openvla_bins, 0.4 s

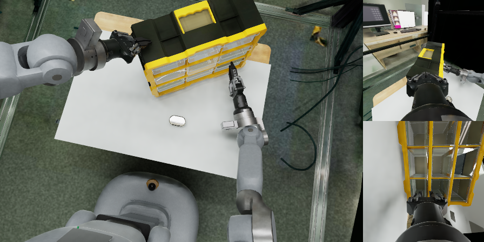R 189 -210 975, -20 -96 18, 1 -19 -98, 29. L -96 -233 748, 61 -35 71, 62 78 -14, 5. Camera 1014, 1 -18 -98

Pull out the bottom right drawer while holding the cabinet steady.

128 128 127 127 128 128 0 128 128 128 128 128 128 11
